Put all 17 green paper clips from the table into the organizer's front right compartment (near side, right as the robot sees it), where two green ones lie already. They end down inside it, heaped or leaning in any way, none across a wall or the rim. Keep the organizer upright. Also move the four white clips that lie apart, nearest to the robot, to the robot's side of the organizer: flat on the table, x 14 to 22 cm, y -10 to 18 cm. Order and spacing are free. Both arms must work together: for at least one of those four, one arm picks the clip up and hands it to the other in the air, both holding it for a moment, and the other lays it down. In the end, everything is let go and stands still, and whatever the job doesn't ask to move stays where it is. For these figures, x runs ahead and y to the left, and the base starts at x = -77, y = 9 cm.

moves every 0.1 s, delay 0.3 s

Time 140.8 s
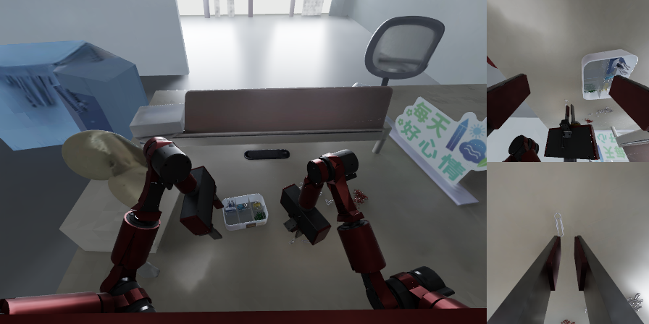C545 R544675346499600503464497593015e579643289 L481652339534594500499500600092e435638288 E500545

R535495533501541502500e494488512
R536498529500541502500e494488512
R536500523499540502500e495488512
R534502517498538501500e495488511
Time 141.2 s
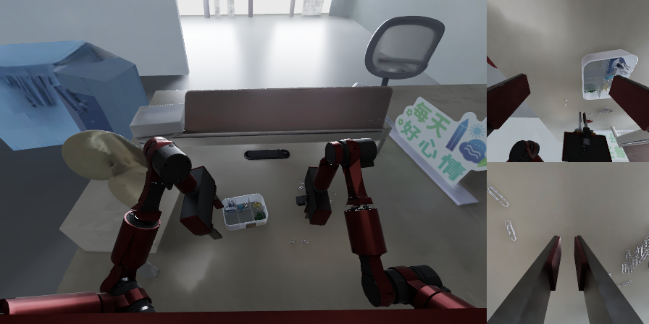C545 R556673360499600505516495599015e577640292 L481652339534594500499500600092e435638288 E500545

R531504513497533501500e495488510
R527505509497529501500e497490509
R521505506498524500500e498492507
R515503503498517500500e498494505
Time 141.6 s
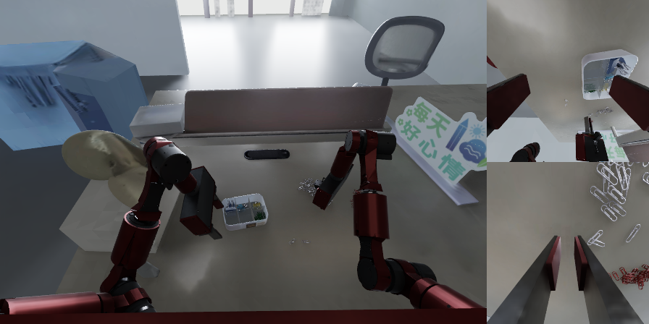C545 R573674370500600503574498568015e575635297 L481652339534594500499500600092e435638288 E500545

R508502501499509501500e499496503
R502501501e500498501
hold
hold
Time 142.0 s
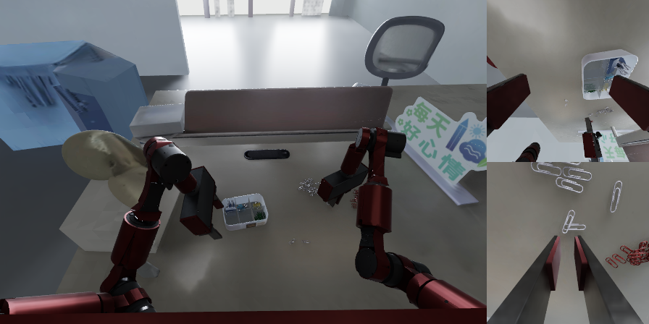C545 R580675372500600500589500546015e574632300 L481652339534594500499500600092e435638288 E500545

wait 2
R498502505499501500500
R495504510499503500500
R496502507
R497502507500501500500
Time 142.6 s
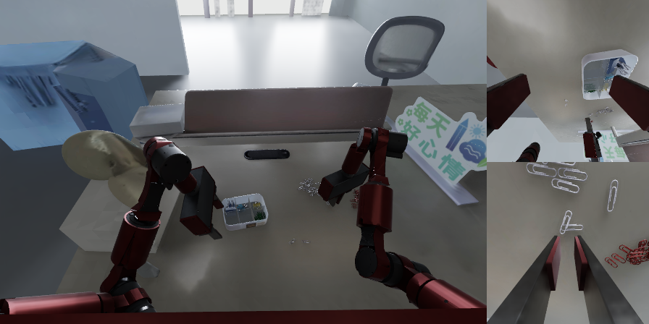C545 R580676372500600500589500545015e574631300 L481652339534594500499500600092e435638288 E500545

R496504510500502500500
R496503508501502500500
R497502507501502500500
R496503507500502500500
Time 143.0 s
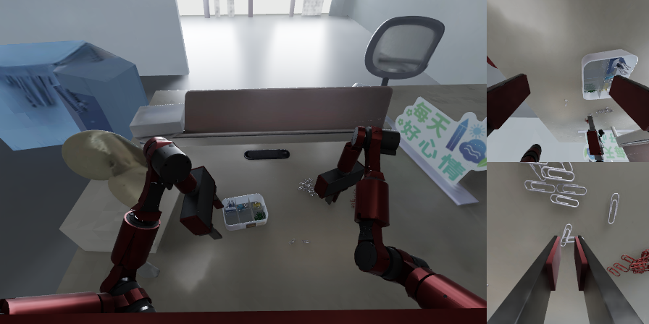C545 R578678376500600499591501541015e573629303 L481652339534594500499500600092e435638288 E500545

R496503507
R498502505500501500500
R499503502
R500505501
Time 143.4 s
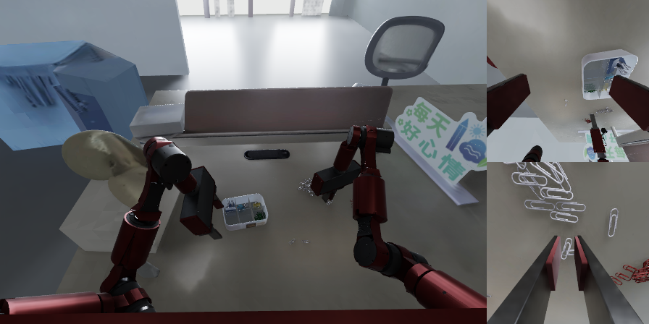C545 R576679379500600500592500539015e573628304 L481652339534594500499500600092e435638288 E500545

R500504501
R500504500
R500504500
R500502500
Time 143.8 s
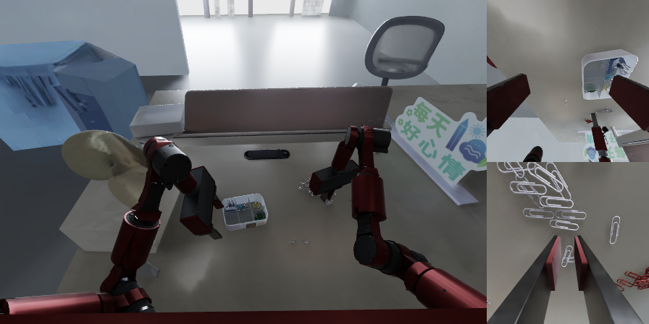C545 R575680380500600500592500538015e573627304 L481652339534594500499500600092e435638288 E500545

hold
R500500500500500500495
R500500500500500500495
R500500500500500500495
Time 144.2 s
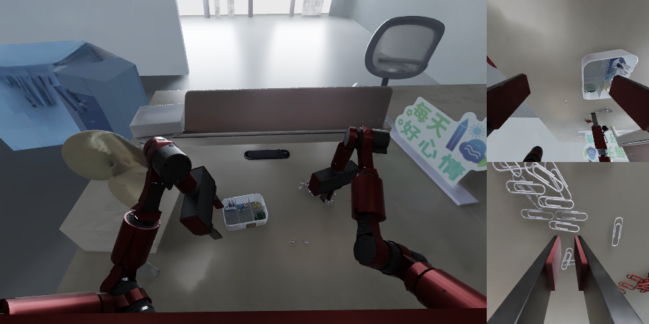C545 R575681380500600500592500538015e573627304 L481652339534594500499500600092e435638288 E500545

R500500500500500500495
R500500500500500500495
R500500500500500499495
R500500500500500500495
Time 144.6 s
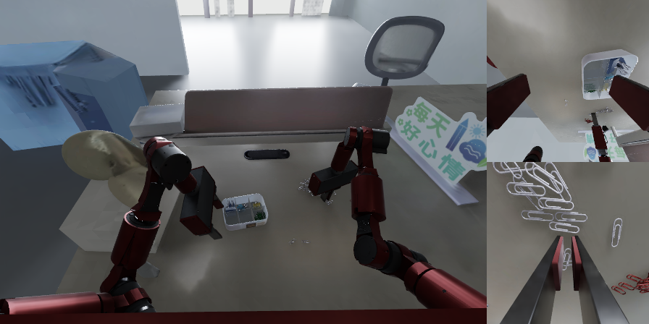C545 R575681381500600501592500538008e573627304 L481652339534594500499500600092e435638288 E500545

R500497499500500500506
R500494499
R500491500
R500487500
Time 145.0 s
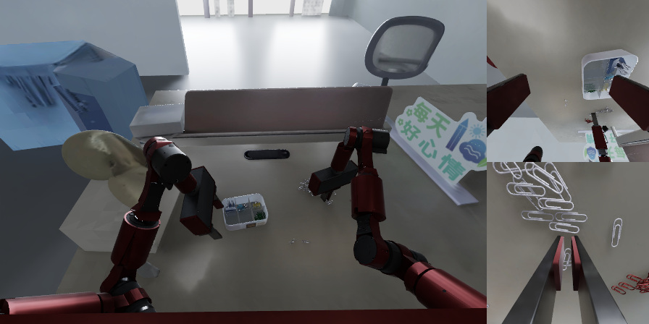C545 R575681380500600500592500538008e573627305 L481652339534594500499500600092e435638288 E500545

R500489500
R500495500
hold
hold
